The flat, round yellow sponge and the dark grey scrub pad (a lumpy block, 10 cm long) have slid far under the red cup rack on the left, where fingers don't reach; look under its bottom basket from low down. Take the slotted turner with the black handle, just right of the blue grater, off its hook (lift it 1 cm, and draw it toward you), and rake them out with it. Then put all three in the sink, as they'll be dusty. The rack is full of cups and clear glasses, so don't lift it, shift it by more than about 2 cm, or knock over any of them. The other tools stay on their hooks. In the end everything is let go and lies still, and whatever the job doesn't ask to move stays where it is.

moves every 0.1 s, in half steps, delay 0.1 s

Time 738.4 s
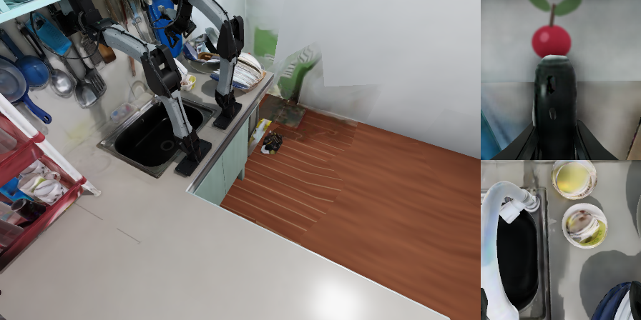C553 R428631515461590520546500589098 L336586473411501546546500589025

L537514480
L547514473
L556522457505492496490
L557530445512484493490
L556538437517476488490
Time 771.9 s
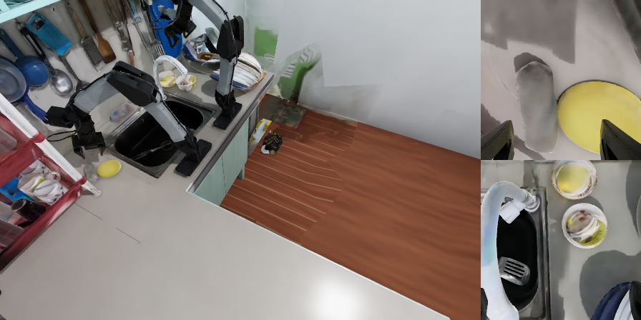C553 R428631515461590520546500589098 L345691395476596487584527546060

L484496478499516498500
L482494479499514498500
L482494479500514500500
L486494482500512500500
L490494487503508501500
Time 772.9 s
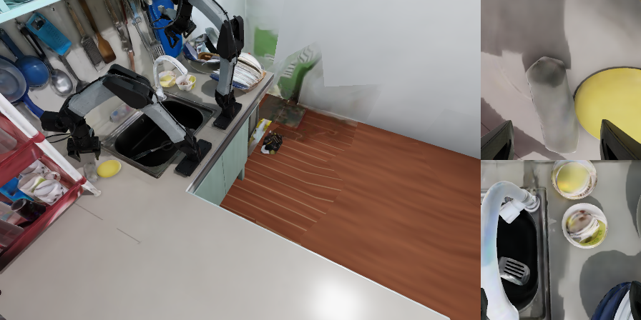C553 R428631515461590520546500589098 L343691391477596488590526535060

L497496499
hold
hold
hold
hold
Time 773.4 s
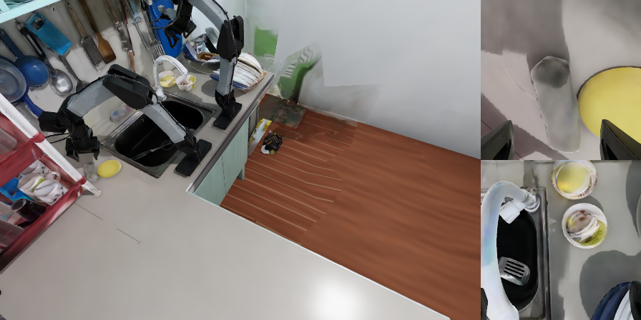C553 R428631515461590520546500589098 L342691390476597489590526535060

L496510495498488501493
L492520492498476501493
L489532489499472503500
L485534489497470503500
L489534489496476502500
L492534491496482502500
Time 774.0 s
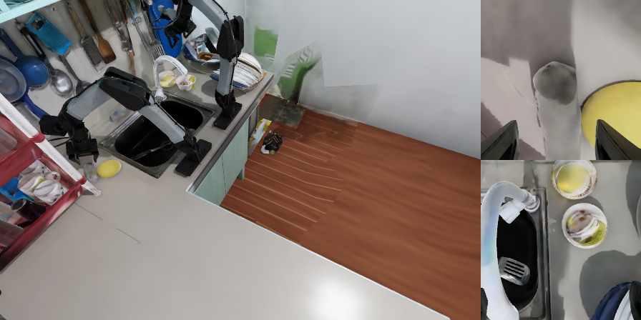C553 R428631515461590520546500589098 L340696390477597488586526545054

L492528492496486502500
L497524493496490502500
L499526494496492500500
L502526495495494498500
L504528494497494497500
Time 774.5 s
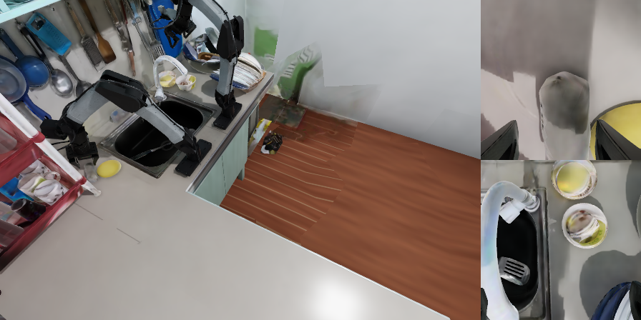C553 R428631515461590520546500589098 L337700389476596487583528549054

L504528494497494497500
L504522494497494497500
L507516495497494497500
L507510495496496500500
L505506496
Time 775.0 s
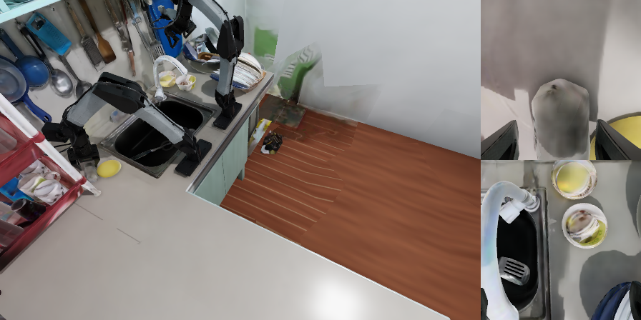C553 R428631515461590520546500589098 L337703389477596486583527549054

L507506495
L509508496
L510508498
L511508500
L509506501
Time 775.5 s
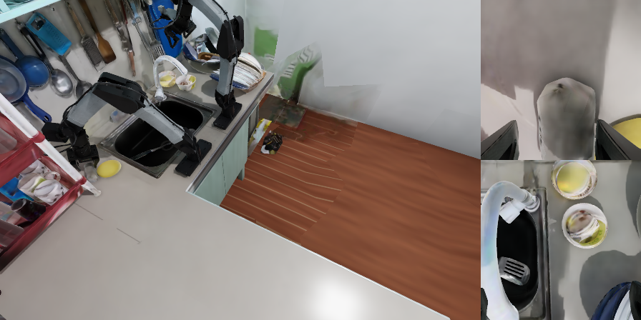C553 R428631515461590520546500589098 L337703388476596485582528550054

L505502502
hold
hold
hold
L503498501502500499465
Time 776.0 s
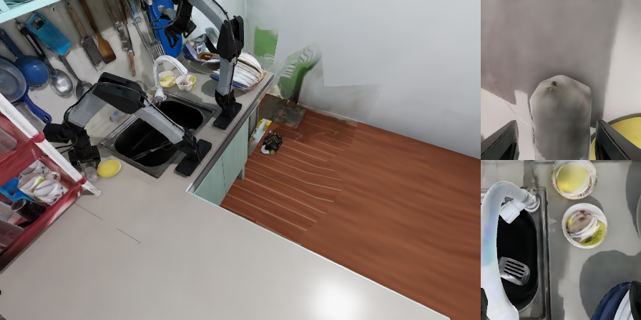C553 R428631515461590520546500589098 L338704387477596484582528550054

L503498501502500499465
L498496501500500500484
L499496503500500500490
L498496501500500500490
L497496499501500502490
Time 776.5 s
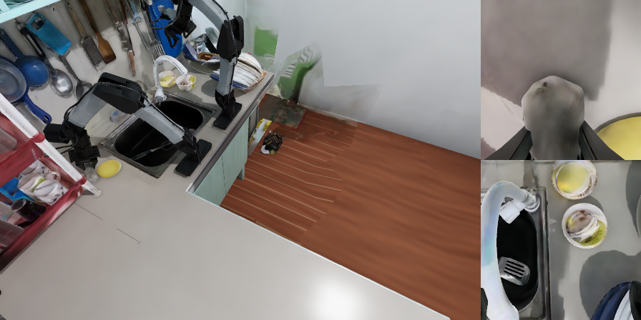C553 R428631515461590520546500589098 L338704388478596484582527550029

L497496499
L496496502
L496496502
L497496499
L497496499
L497496499
L498496501
L498496501
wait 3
L513468505
L528438510
L540418518
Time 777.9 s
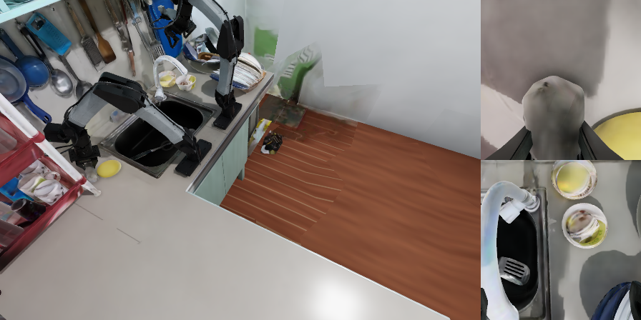C553 R428631515461590520546500589098 L339702388478596484582527550029

L541416526501498502490
L553448543502496499490
L562478554503492497490
L562496550503492492490
L562502550501488493490
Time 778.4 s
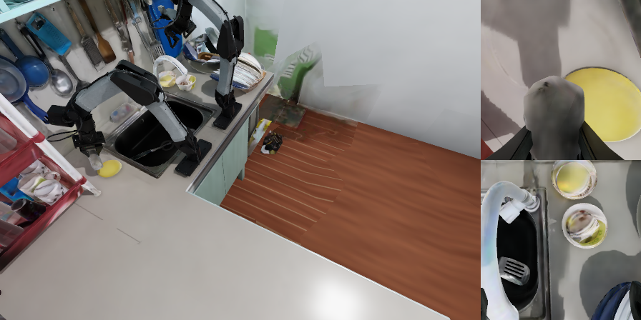C553 R428631515461590520546500589098 L350688394477596485581527552029

L562504550502488495490
L569506555502486495490
L546504537500488496490
L548504536500488496490
L555506542500488496490
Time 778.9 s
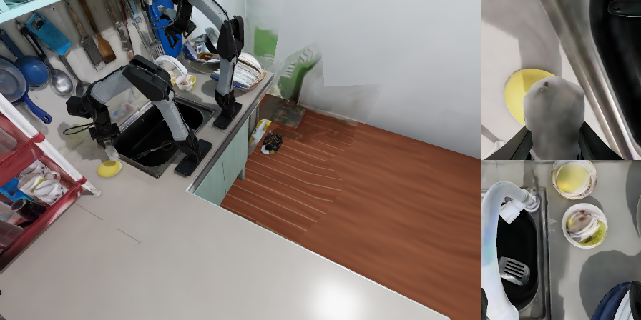C553 R428631515461590520546500589098 L362688404480597486579524556029

L568506553501488493490
L546504537500488496490
L547506534501486497490
L556508539500486496490
L569508551501486493490
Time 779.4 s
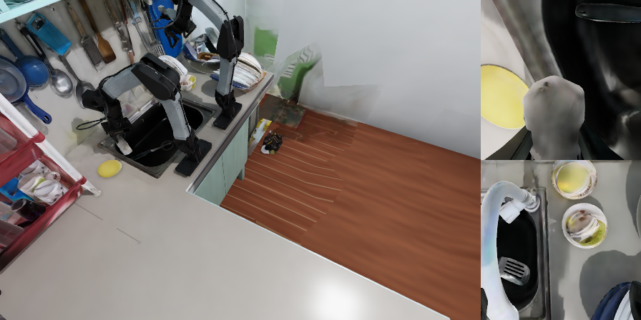C553 R428631515461590520546500589098 L372689413483598487577522561029

L546504537500488496490
L547506534500486496490
L556508539500486496490
L569508551499486494490
L549506533498488496490
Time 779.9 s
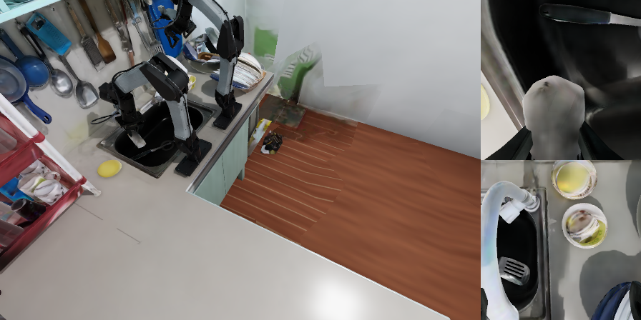C553 R428631515461590520546500589098 L384689423486598488574519564029

L546512532499486498490
L554518536500484496490
L562522543499486494490
L558536540499486494490
L558550538499486494490
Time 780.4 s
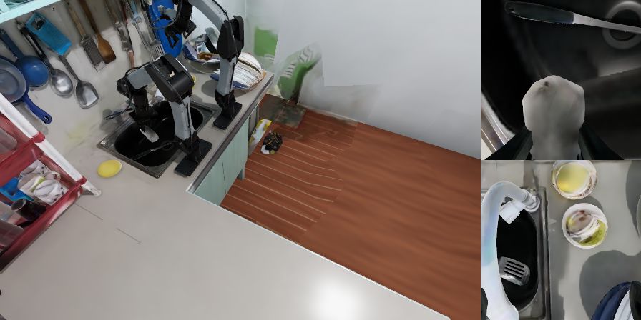C553 R428631515461590520546500589098 L395691432487598488572517567029

L549552533500486496490
L544564527499486494490
L539578520497488493490
L542590517494490492490
L542592512493492490490
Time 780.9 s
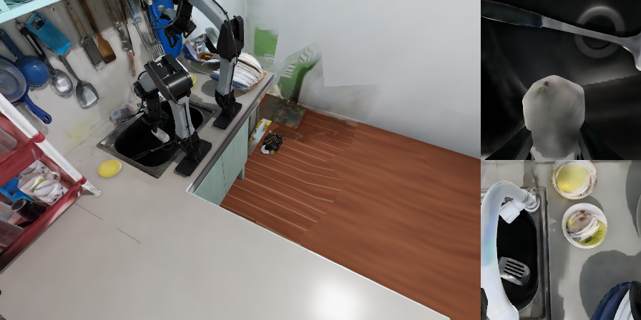C553 R428631515461590520546500589098 L402702440486599491568516571029

L541592511493494490490
L538588508493494490490
L536590502493496490490
L530584498492496492490
L530576494492496491490
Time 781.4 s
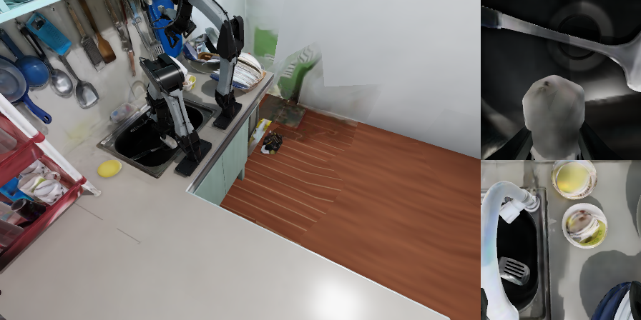C553 R428631515461590520546500589098 L407719445488599492567515573029

L527556491492498492490
L519548490492498492490
L516544491493498494490
L517544488492500492490
L518540486491500493490
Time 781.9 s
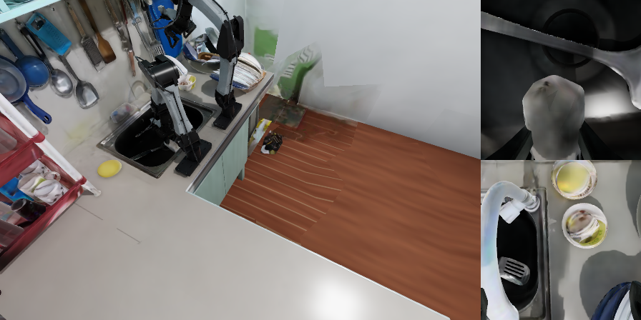C553 R428631515461590520546500589098 L408728445488599491565514574029

L519536488492502492490
L517534488493502494490
L516532487493502494490
L516534487491502493490
L516532487491502493490
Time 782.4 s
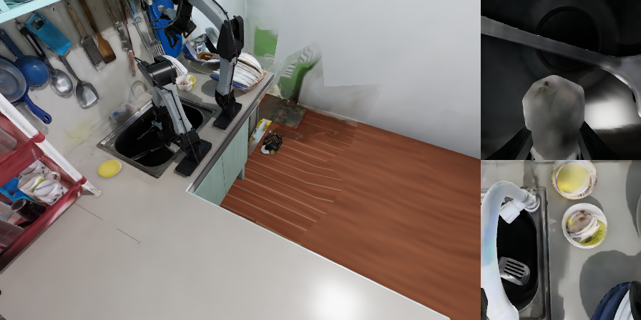C553 R428631515461590520546500589098 L408733445488599491565514574029

L515524489492500492490
L514516492493500494490
L512514493494500496490
L512514493494502496490
L511514491494502496490
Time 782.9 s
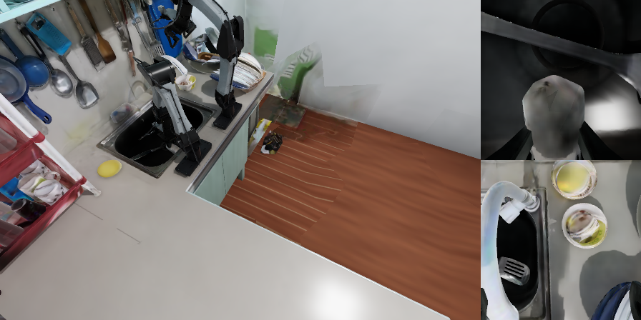C553 R428631515461590520546500589098 L409734445489599490565515574029

L508512492496502495490
L505506496
hold
hold
hold
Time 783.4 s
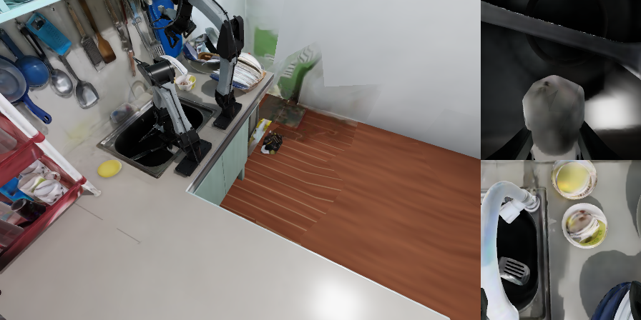C553 R428631515461590520546500589098 L410736443491599488566515574028

L499502503500500500540
L499500503500500500540
L499500503500500500540
L497498503501500502532
L497498503501500502521
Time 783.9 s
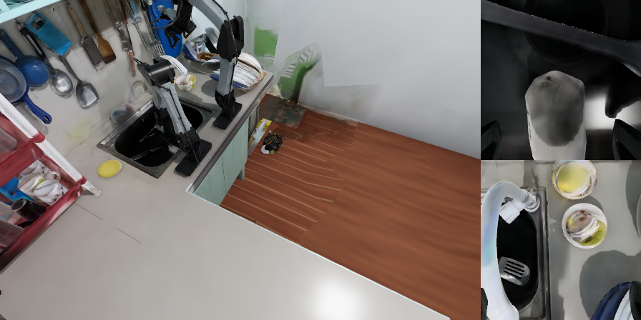C553 R428631515461590520546500589098 L411736443492599487566515574085

L497500503500500500506
hold
L497500503
L497498503
L497498503
hold
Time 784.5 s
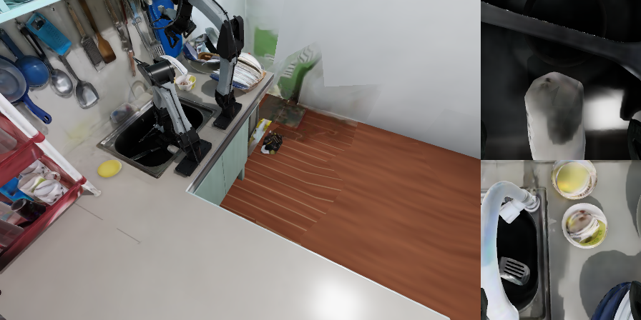C553 R428631515461590520546500589098 L410736444491599488566515574098

L499460503501496502500
L503422503500492500500
L495390515507488506500
L483380531513486510500
L479386522513484510500
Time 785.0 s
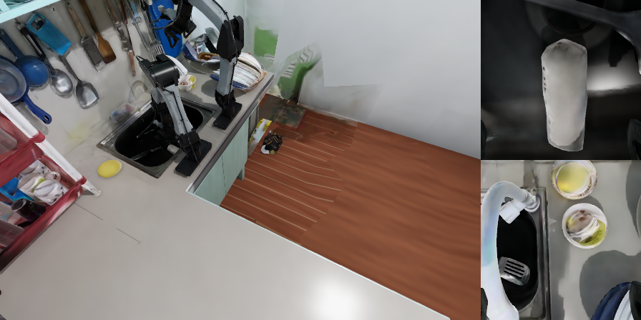C553 R428631515461590520546500589098 L412724442495598483565516575098

L477392508512482508500
L460400489511476506500
L443406472511472506500
L433424461509472507500
L434438456509478505500
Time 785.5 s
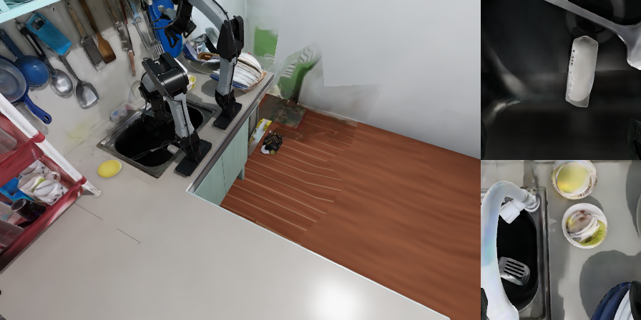C553 R428631515461590520546500589098 L407704439496599485553515583098

L437446453506482504500
L454460469506490504500
L454462468507490506500
L448460459506488504500
L437454449506484504500
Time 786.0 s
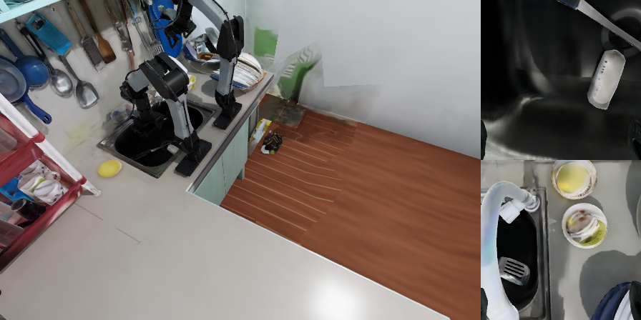C553 R428631515461590520546500589098 L398697432497599486543514589098

L453466466504490505500
L456478462503492503500
L452486453502490499500
L439484439502484499500
L435488439503484501500
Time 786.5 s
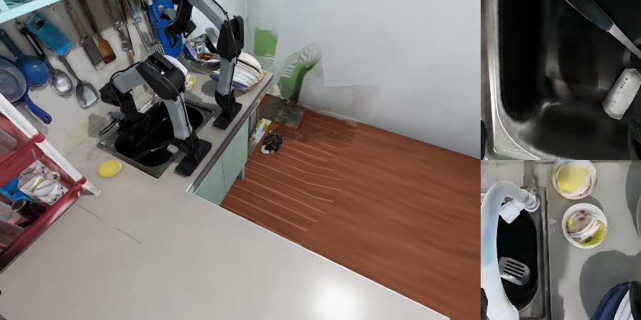C553 R428631515461590520546500589098 L386690422497599488530512594098

L435492439503486501500
L437496438502486499500
L457498455502492499500
L456498453502492499500
L449498448503490501500
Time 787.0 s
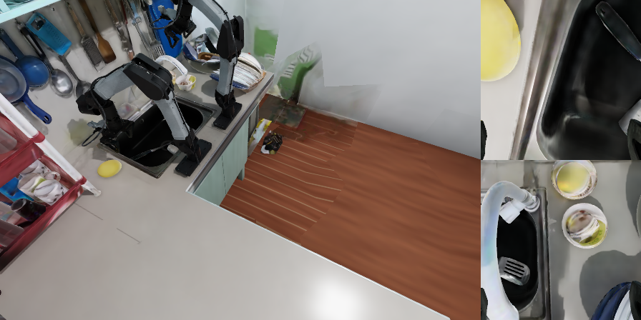C553 R428631515461590520546500589098 L374690410499599488520512597098

L437500438503486501500
L456500453503490501500
L457506455502490499500
L456510453502490499500
L452514449503488501500
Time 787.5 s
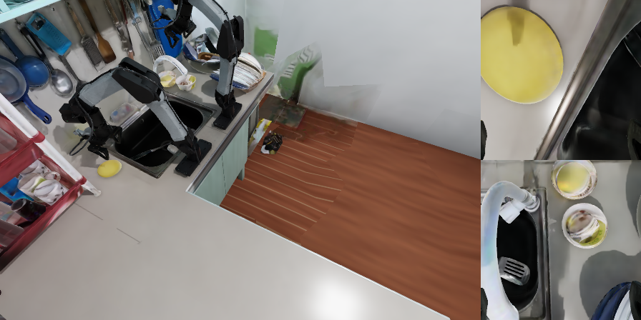C553 R428631515461590520546500589098 L364691401500599489512511599098

L468510461502490499500
L477514473503494501500
L482518479
L485524480503496501500
L488522481
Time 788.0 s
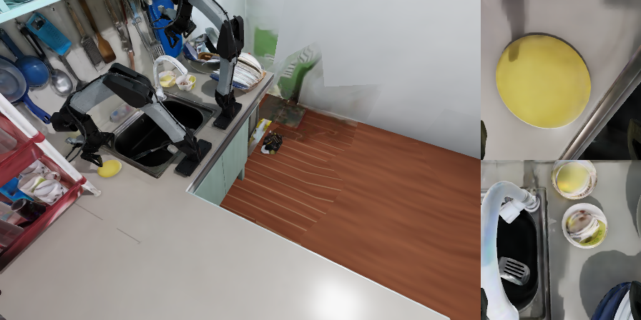C553 R428631515461590520546500589098 L358694396502599489507511599098

L488518483
L488516483501496502500
L490516482
L490516482
L490514482
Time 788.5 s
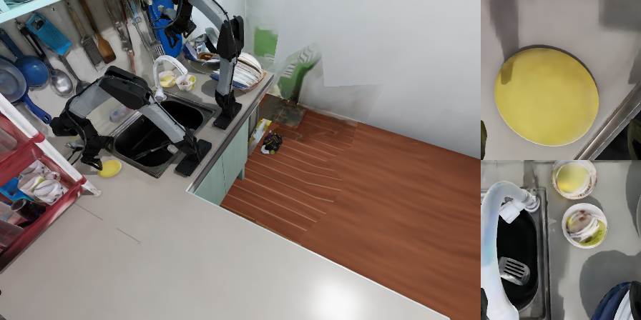C553 R428631515461590520546500589098 L357698394502599489506511599098

L494510485
L495504487
L495500487
L495500487
L495500487
L495500487
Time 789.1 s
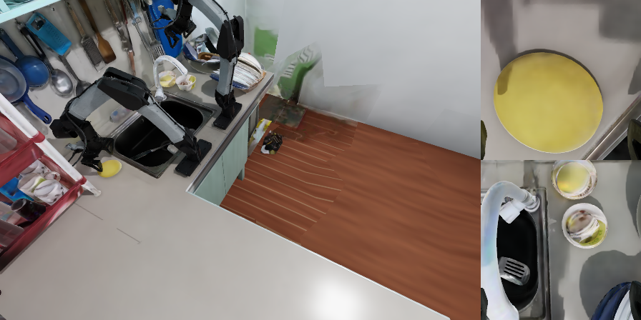C553 R428631515461590520546500589098 L356700394502599489505510599098

L496500491
L496500495
hold
hold
hold
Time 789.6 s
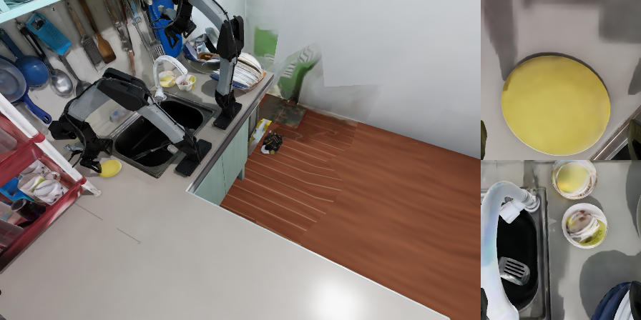C553 R428631515461590520546500589098 L356700392501599490505510599098

hold
L503512501
L505522502
L514534503
L528544505501498493500
L536550504503498488500
L536548504503498488500
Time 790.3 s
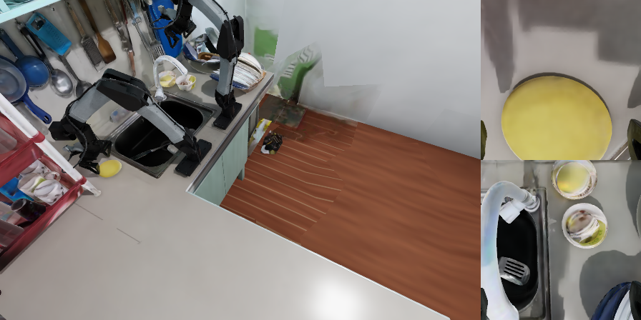C553 R428631515461590520546500589098 L353702392497599490504511599098

L532536504502498490500
L530528498502498490500
L527522491505500491500
L526520489505500491500
L523520488505500491500
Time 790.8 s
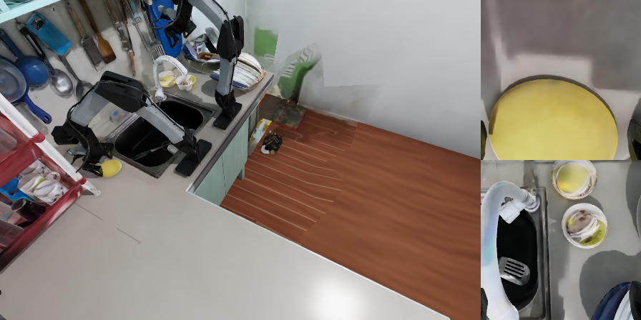C553 R428631515461590520546500589098 L354706391498600492503508600098

L520520491507502491500
L517518495511502491500
L516516496514502492500
L516514497509502492500
L516512497503502492500
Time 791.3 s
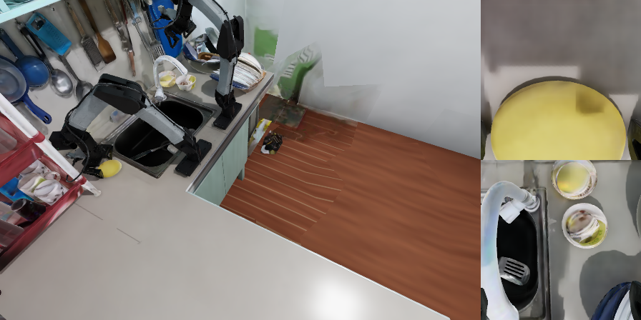C553 R428631515461590520546500589098 L354707390498600500503500600098

L514510498499500494500
L514510498499500494500
L514510498499500494500
L513510499
L513510499
L513510499
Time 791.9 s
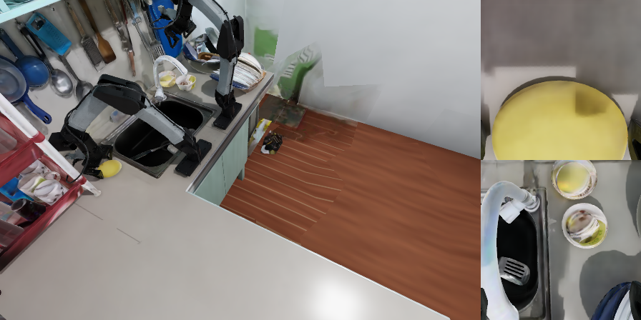C553 R428631515461590520546500589098 L354707390499600501504499600098

L511510500
L511510500500498496495
L511510500500498496495
L511510500500498496490
L512510502500500496490
L510510502500500496490
L510510502500500496490
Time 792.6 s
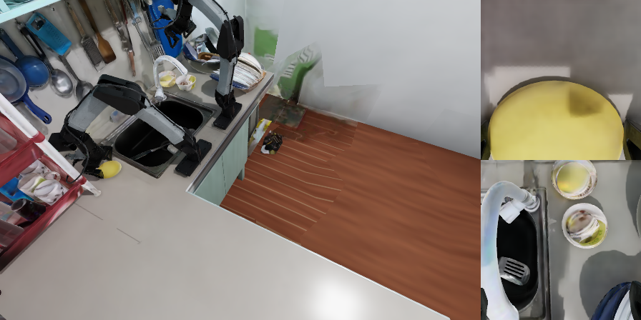C553 R428631515461590520546500589098 L354707390499600501504499600090

L510510502500500496490
L510510502500500496495
L510510502500500496495
L510510502500500496495
L510510502500500496505
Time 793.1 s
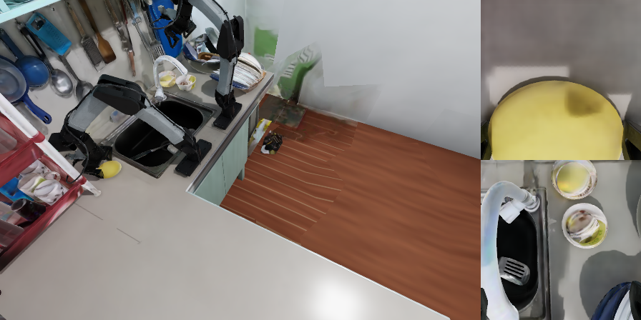C553 R428631515461590520546500589098 L354707390499600501504499600089

L510510502
L510510502
L510510502
L510510502
L510510502
L510510502
L514478503
L521446504
L517416504
L496386502498500512500
L488376514497504523500
L494380527495508530500
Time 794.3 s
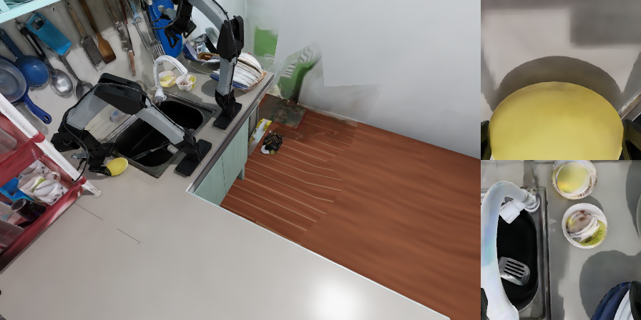C553 R428631515461590520546500589098 L364702391513599503504497600089

L514412548498512525500
L537444567498516516500
L547470575499516509500
L549476575499516509500
L548476571499514513500
